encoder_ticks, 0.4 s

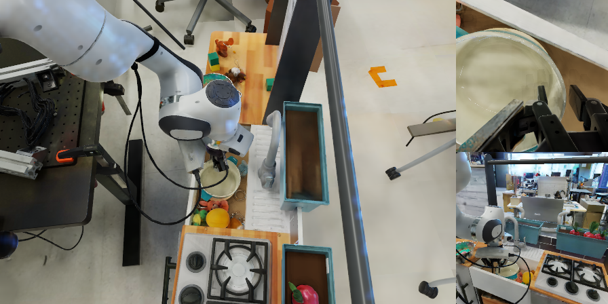R joints -13 74 7 -79 -11 148 -17, 631 -69 -45, -9 3 -100, -27 96 5, 28. Camera 647 -460 779, 3 45 -89, 100 -8 -1
1896,2884,2130,1145,1921,3728,1860,28

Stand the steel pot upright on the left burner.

1899,2872,2128,1131,1922,3729,1860,27
